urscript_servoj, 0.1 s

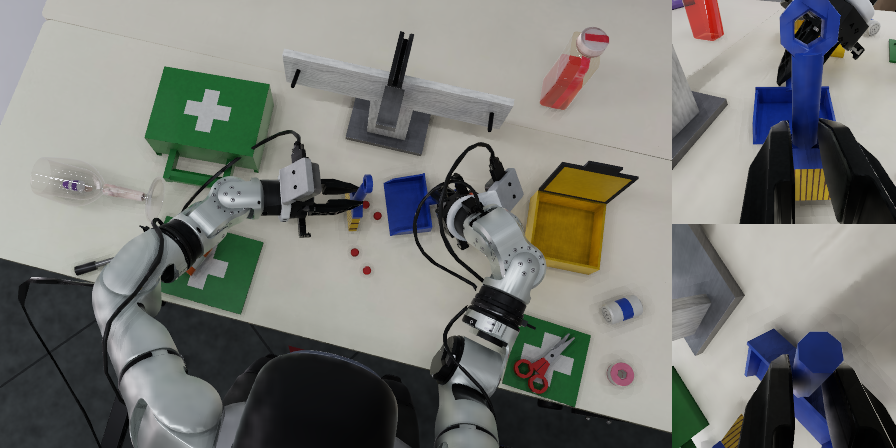R joints -54 -6 -27 30 91 56 -67, 384 -79 29, 46 40 -79, -55 -57 -61, 14. L joints -58 51 -74 27 -68 -22 -41, 340 41 75, 31 -92 -22, -94 -33 4, 14. Camera 74 -2 940, 25 6 -97, 24 -97 0
servoj([-0.9341, -0.1032, -0.4634, 0.5298, 1.5919, 0.9844, -1.1722]) # right
rq_move(212) # right
servoj([-1.0088, 0.8979, -1.2952, 0.4746, -1.1950, -0.3769, -0.7105]) # left
rq_move(212) # left

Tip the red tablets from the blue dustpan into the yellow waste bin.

servoj([-0.9302, -0.0933, -0.4513, 0.5210, 1.5705, 0.9665, -1.1723]) # right
rq_move(255) # right
rq_move(255) # left
